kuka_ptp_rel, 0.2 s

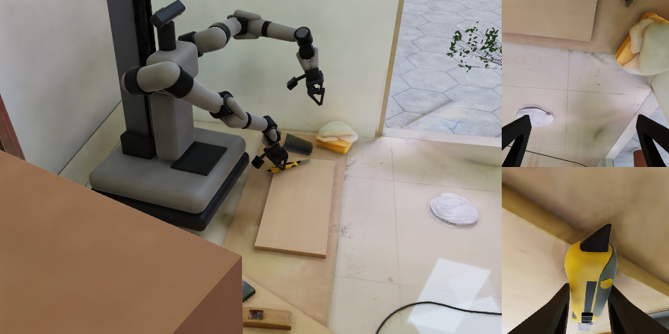R joints -20 -40 -82 -19 -127 -36 -21, 327 269 49, 23 25 -94, -74 67 0, 32. L joints -21 82 -7 -112 -45 -57 -58, 448 368 348, 30 9 -95, -28 96 1, 89. Camera 843 -1511 1309, -28 77 -56, 94 34 0

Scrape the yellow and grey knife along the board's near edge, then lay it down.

R: PTP_REL {A1 -0.21, A2 0.34, A3 0.12, A4 -0.74, A5 0.26, A6 -0.23, A7 -0.17}
R: GRIP(0.0)
